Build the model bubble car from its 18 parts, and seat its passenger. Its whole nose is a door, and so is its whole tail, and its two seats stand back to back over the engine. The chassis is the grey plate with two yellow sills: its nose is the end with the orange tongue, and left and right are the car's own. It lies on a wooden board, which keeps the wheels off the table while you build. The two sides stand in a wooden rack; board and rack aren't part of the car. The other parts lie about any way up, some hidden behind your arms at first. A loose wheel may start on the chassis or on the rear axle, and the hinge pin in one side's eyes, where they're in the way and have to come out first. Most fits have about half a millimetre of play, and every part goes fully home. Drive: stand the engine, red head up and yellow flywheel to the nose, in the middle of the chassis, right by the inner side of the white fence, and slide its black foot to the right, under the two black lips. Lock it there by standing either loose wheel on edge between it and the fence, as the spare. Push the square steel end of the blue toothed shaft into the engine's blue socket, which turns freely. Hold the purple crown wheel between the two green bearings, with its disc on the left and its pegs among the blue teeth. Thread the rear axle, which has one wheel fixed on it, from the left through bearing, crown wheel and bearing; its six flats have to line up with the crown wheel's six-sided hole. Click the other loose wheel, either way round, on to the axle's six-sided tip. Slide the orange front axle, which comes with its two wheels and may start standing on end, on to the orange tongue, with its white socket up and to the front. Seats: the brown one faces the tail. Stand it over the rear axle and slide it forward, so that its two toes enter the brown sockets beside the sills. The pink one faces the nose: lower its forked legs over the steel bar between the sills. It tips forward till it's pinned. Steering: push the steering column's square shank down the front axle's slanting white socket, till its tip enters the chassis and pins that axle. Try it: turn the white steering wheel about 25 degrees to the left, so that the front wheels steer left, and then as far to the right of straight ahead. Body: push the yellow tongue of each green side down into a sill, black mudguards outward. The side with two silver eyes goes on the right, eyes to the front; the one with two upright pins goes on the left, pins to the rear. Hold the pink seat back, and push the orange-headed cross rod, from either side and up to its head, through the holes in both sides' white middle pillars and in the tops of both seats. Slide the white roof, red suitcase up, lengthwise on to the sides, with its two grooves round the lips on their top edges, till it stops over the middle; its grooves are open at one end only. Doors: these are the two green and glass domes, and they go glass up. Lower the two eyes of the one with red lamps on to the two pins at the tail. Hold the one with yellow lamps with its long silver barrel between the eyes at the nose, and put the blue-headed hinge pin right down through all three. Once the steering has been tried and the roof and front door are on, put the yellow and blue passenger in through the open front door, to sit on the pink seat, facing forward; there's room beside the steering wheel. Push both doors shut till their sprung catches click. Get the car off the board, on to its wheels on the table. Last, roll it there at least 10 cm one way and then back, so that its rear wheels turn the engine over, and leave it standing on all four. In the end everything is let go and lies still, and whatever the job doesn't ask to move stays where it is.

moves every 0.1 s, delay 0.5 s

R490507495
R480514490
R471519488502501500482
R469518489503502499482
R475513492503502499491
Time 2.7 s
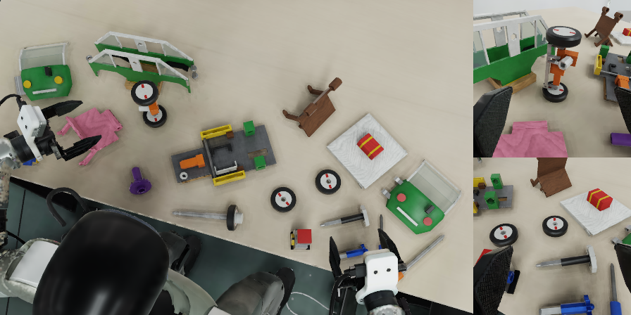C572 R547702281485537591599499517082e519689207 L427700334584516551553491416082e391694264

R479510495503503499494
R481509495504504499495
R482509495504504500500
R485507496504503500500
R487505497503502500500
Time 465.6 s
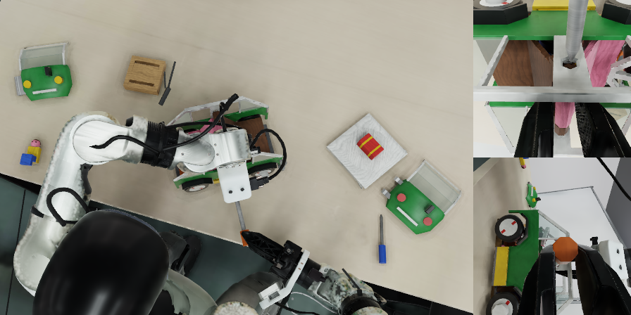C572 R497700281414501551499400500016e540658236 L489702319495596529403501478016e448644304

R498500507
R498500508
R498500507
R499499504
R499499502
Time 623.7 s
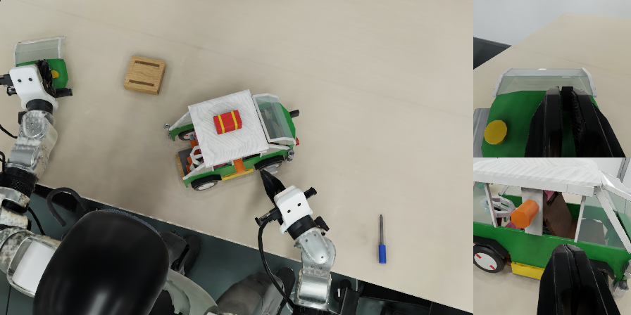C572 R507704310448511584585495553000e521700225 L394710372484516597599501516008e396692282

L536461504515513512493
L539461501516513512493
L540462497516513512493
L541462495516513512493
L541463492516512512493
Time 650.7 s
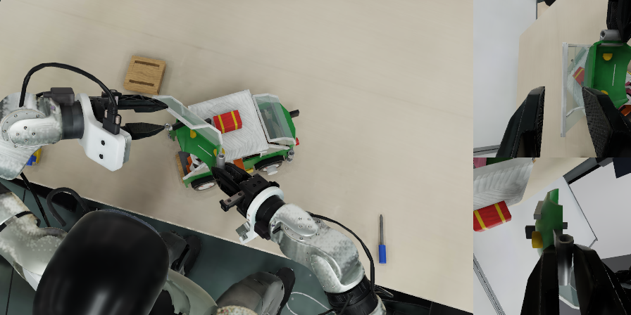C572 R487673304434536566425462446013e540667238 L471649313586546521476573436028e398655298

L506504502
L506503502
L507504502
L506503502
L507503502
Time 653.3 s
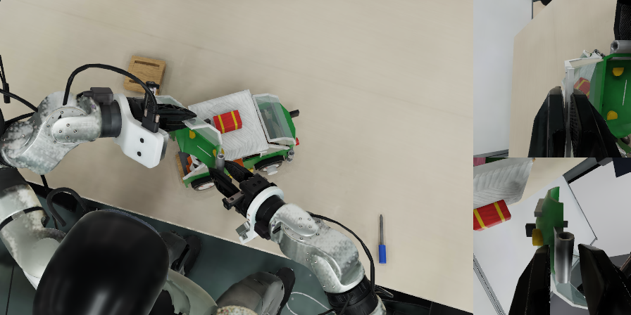C572 R487672304434535566425462446023e540667237 L480654315585548520475572435005e406655304

hold
R505497494
R510494490
R512492489
R506492492
R505493494
R505494494
R506495493
R506495494
R506495494
R506495494
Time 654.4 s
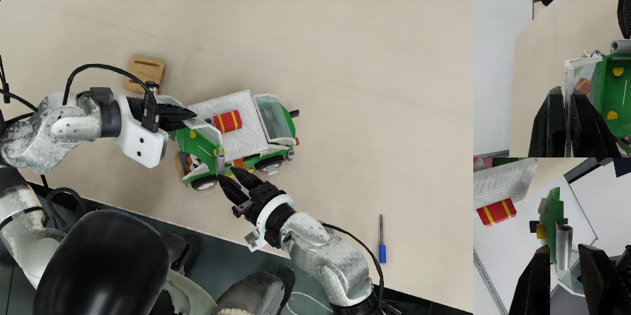C572 R490671300434535566425462446023e540665232 L480654315585548520475572435005e406655304

R504497495
R502497497
R500499498
hold
hold
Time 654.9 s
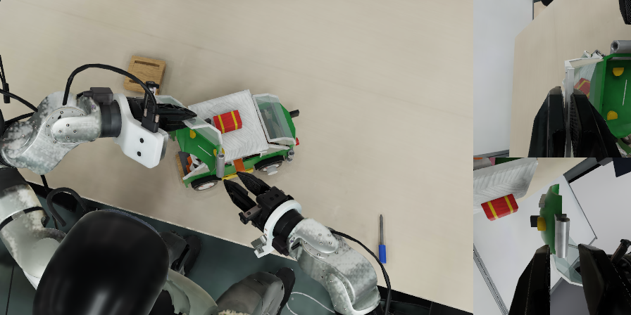C572 R493669298434535567425462446023e540665230 L480654315585548520475572435005e406655304

hold
hold
hold
hold
hold
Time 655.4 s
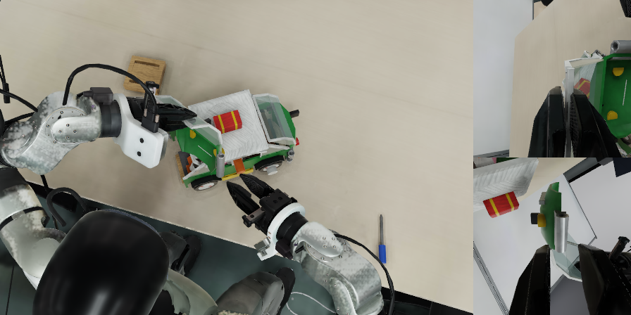C572 R494669297434535567425463446023e539666229 L480654315585548520475572435005e406655304

R503499500497504507500
R505498499495508513500
R506496497494510517500
R506494497495511518500
R508496496495511518500
R509497495496511518500
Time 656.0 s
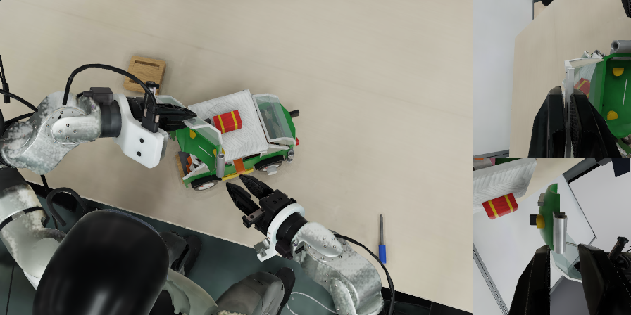C572 R494669297434535566425461447023e539666228 L480654315585548520475572435005e406655304

R511499494496510517500
R512501493495510517500
R514503492495510517500
R515504491495511518500
R516505491495511518507
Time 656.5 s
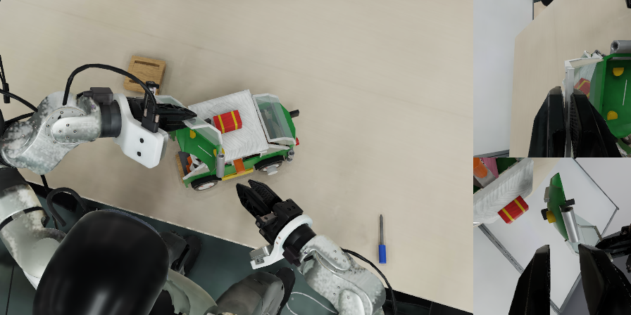C572 R499670295439525575432434467023e536673222 L480654315585548520475572435005e406655304

R517507491494511517507
R519508490494510517508
R520510490494510518505
R520511489494510518506
R520512488494510518505
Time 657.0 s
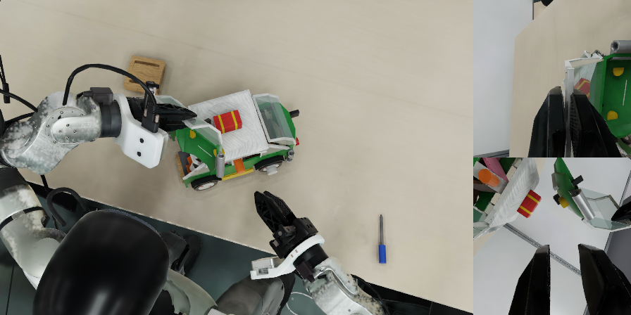C572 R505672292446518583447417483024e531679214 L480654315585548520475572435005e406655304

R521513488494510518507
R521514488494510518505
R521515488495510519506
R521516487494510519500
R521517487494510519506
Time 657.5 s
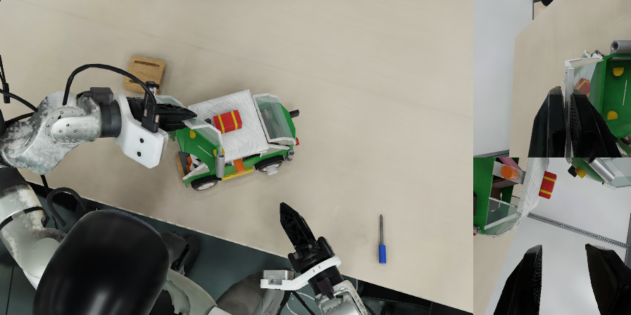C572 R515677288458513590470405500036e524681206 L480654315585548520475572435005e406655304

R521517487494510519505
R522518488494511520506
R522518487494511520500
R522519487494510520505
R523519487494510519500
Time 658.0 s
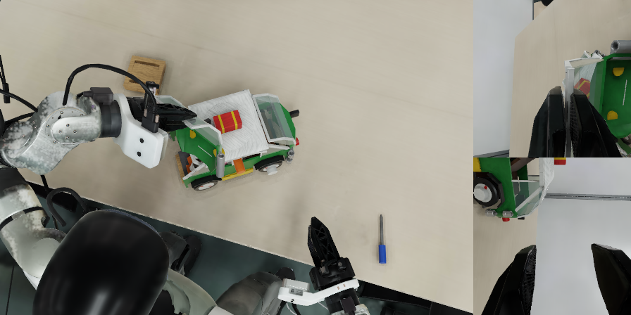C572 R527684282472513595498401513045e519681202 L480654315585548520475572435005e406655304

R522520487494510519500
R522520487493511520500
R521520487493511520505
R522520488493512520505
R522520488493512520500
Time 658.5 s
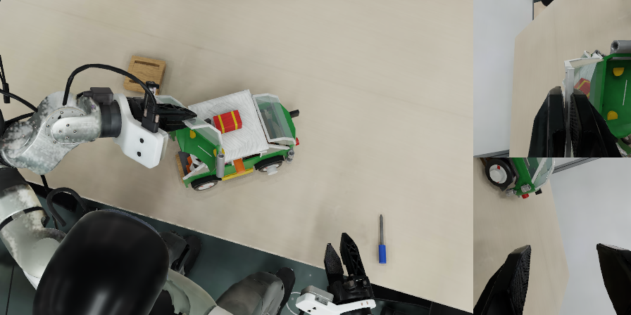C572 R538692277485516598529406520053e518678200 L480654315585548520475572435005e406655304

R521520488493512519500
R520520488493512519500
R520520488493512520500
R519519489494512520500
R518519489494512520500
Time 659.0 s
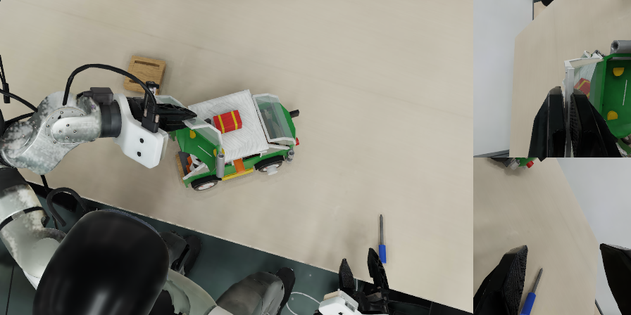C572 R548701271496523597557421521058e521676200 L480654315585548520475572435005e406655304

R516519490493512519500
R515517491493511519500
R509512494495507513500
R507510494495507513500
R506511494495507513500
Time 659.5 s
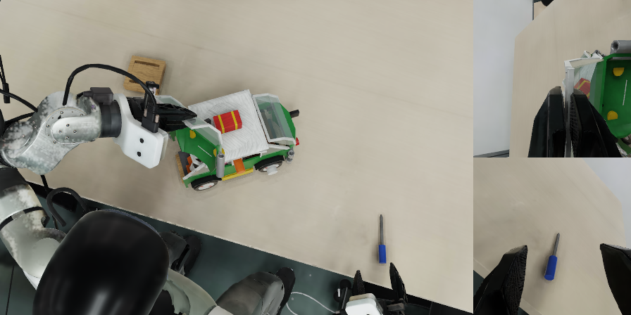C572 R558710266505533594580442516058e523675202 L480654315585548520475572435005e406655304

R506510496495507512500
R504509496495507512500
R504508497495507512500
R502508497495506512500
R501506498497505509500
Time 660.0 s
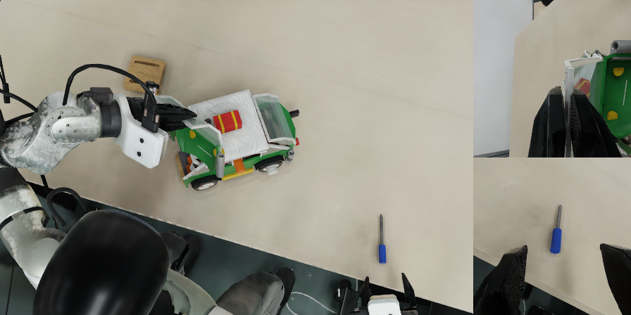C572 R563715263509542590593463507058e524674203 L480654315585548520475572435005e406655304

R501507497496506511500
R501508497494508514500
R501507497495506512500
R499504498497503507500
R499501499499501503500
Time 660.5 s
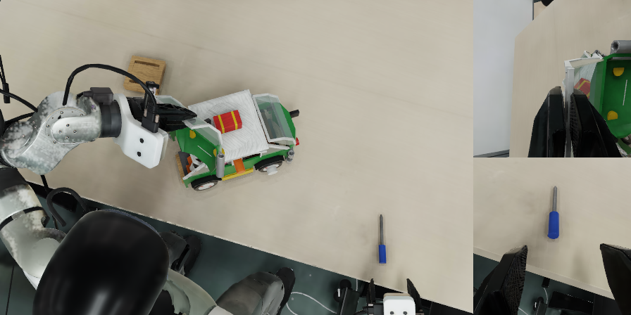C572 R566719262511549586598479499058e526672204 L480654315585548520475572435005e406655304

hold
hold
hold
hold
hold
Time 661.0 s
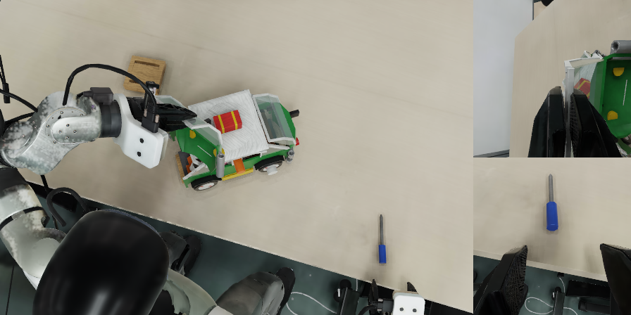C572 R567721261511555583599493491058e527671205 L480654315585548520475572435005e406655304

hold
hold
R498507508500499502479
R497512515500498503479
R497513511499499503489
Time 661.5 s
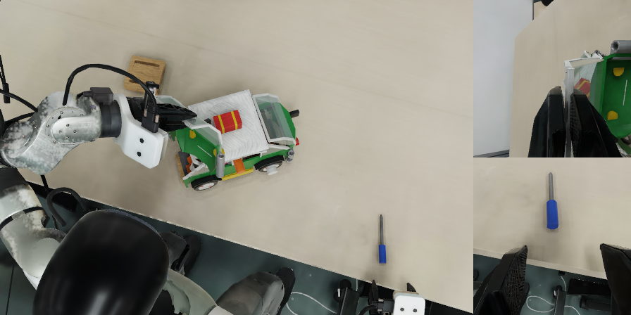C572 R567721261511556582599493491058e527670205 L480654315585548520475572435005e406655304

R498516505497500502500
R499514506
R499511506
R499510504
R499509505
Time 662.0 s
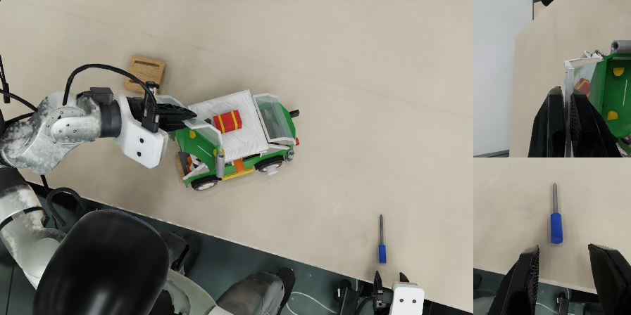C572 R566721266508553584600495493039e528672207 L480654315585548520475572435005e406655304

R500509506
R500509505
R500509505
R500509505
R499507504
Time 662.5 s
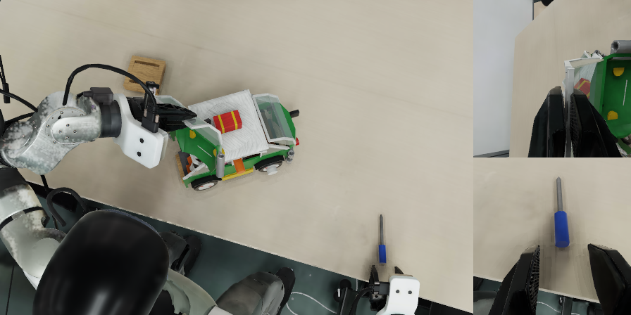C572 R566725269508555583600497493038e529675209 L480654315585548520475572435005e406655304

R499506501499500500462
R499504500499499500462
R499503501500499500478
R499502500500499499489
R498502500499499499489
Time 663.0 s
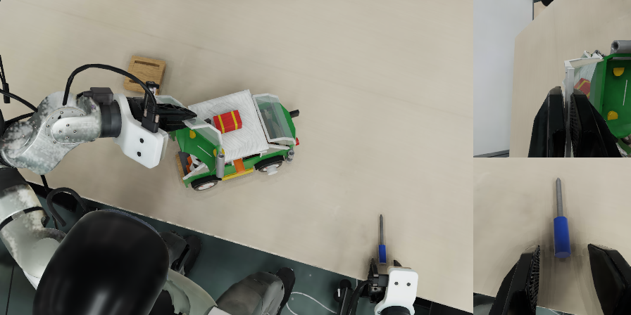C572 R567728272508555583600497493038e530678211 L480654315585548520475572435005e406655304

R498502500499499500489
R498502500
R499502499
hold
hold
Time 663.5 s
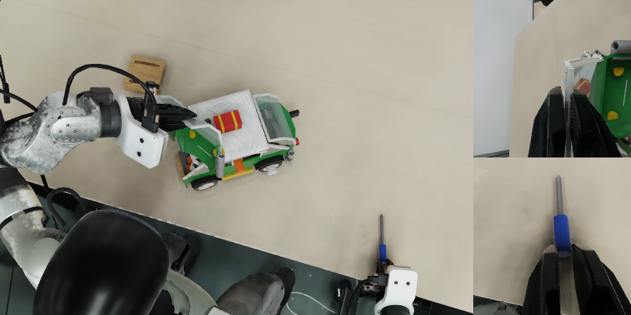C572 R567728272508555583600497493012e530678212 L480654315585548520475572435005e406655304

hold
R499494499
R500487499
R500480501
R502475505503501500490
R503479508504501499490
R504485508505501499490
R504491506504501499490
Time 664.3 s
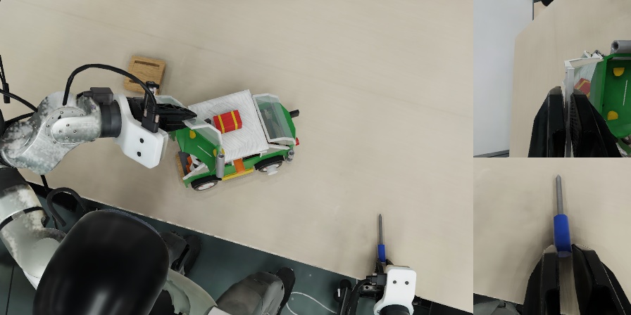C572 R566728271507557582600496494012e530677211 L480654315585548520475572435005e406655304

R504492504503501499490
R504492504503501499490
R504492504503501499490
R502494503
R501497502
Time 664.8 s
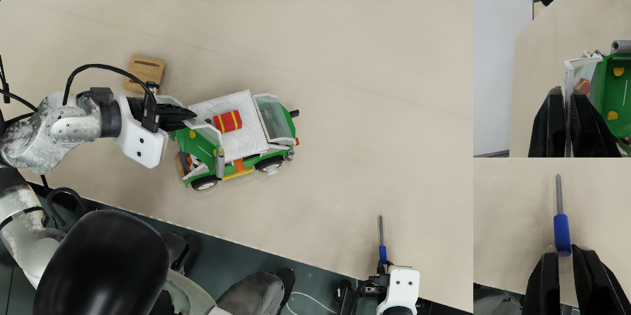C572 R566724271506558581600497495012e530673210 L480654315585548520475572435005e406655304

R501498502
hold
hold
hold
hold
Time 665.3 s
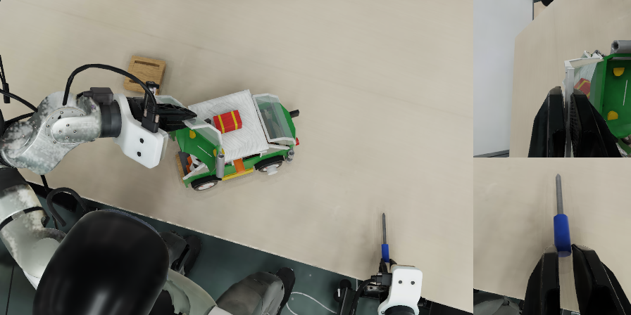C572 R566722271507556582600497494012e530673210 L480654315585548520475572435005e406655304

L496493502508501499496
L492486505516501498496
L485485508522502497496
L482487508523503497496
L481492507521504497496
L484492505519504497496
